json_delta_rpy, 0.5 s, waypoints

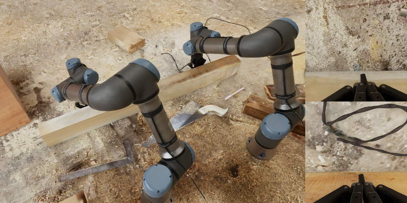R 596 -272 51, -26 -1 -97, 2 -100 0, 0. L 581 448 49, -26 -1 -96, 2 -100 0, 0. Camera -339 482 1147, 58 -27 -77, -42 -91 0

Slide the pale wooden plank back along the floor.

{"right": {"position": {"x": -12.4, "y": 0.6, "z": 2.8}, "rotation": {"roll": -0.1, "pitch": 0.1, "yaw": 0.0}}, "left": {"position": {"x": -11.6, "y": 0.7, "z": 5.2}, "rotation": {"roll": 0.0, "pitch": -0.6, "yaw": 0.0}}}
